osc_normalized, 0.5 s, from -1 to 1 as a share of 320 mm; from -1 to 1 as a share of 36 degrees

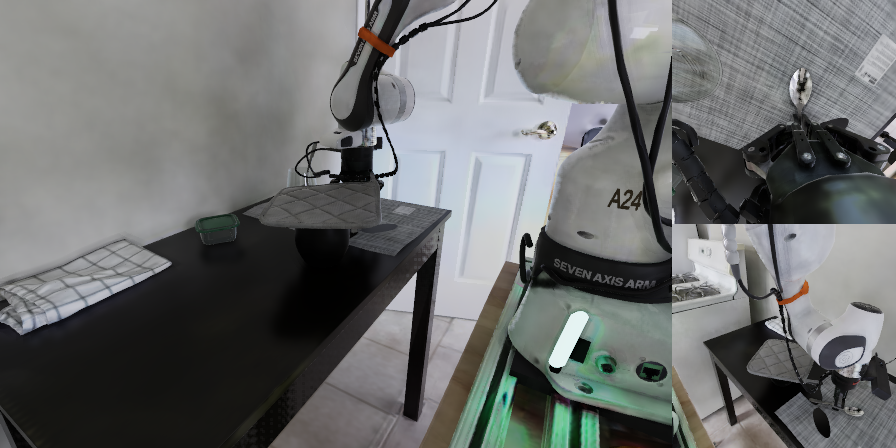R 468 -280 24, 0 -1 -100, -90 -44 0, 9. Camera 43 452 334, 51 -77 -37, -83 -55 0

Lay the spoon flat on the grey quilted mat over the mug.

[-0.003, 0.012, 0.383, 0.008, 0.004, -0.241, 1.00]
